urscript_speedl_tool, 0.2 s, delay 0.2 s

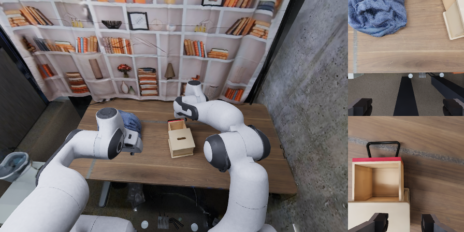R 126 883 721, 0 100 -8, 99 1 16, 38. L -220 754 406, 0 100 0, 100 0 -8, 78. Camera 1072, 2 76 64, 100 -3 0

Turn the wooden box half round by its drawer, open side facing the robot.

speedl(in_tool([0.040, -0.010, 0.021, 0.01, -0.01, -0.04]), a=5) # right
rq_move(133) # right
speedl(in_tool([0.000, 0.000, 0.000, 0.00, 0.00, 0.00]), a=5) # left
rq_move(1) # left
